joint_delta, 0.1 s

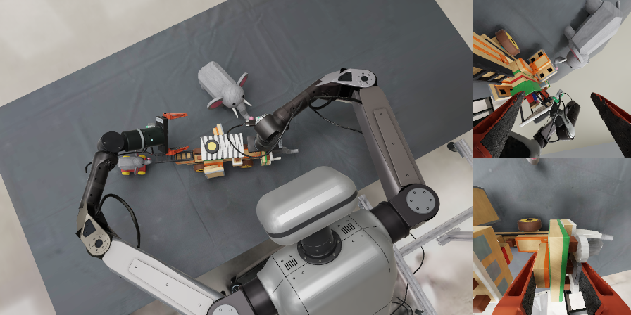R joints 29 159 -60 -14 -92 124, 346 -68 115, 1 0 -100, -42 -91 0, 47. L joints -30 144 -106 -51 59 -60, 505 130 189, -11 -84 -53, 74 -43 52, 99. Camera 151 139 1281, 18 -10 -98, -49 -87 0

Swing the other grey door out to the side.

R500500500500500500487 L504470531505518476501
